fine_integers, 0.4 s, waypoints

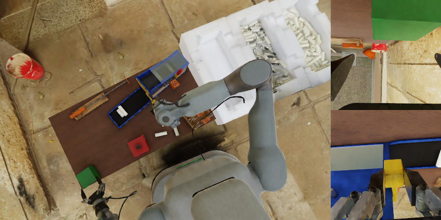R 422 50 358, 32 10 -94, -31 95 -1, 24. L 169 547 289, 81 28 -52, -34 94 -2, 100. Camera 275 58 1493, 8 -4 -100, -38 -92 0
42182,5007,35784,-4417,27639,663,2404,16948,54686,28885,-3769,20882,1873,10045

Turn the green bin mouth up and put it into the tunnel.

42181,5006,35779,-4413,27642,664,0,13462,55170,26934,-2342,19872,1459,10140
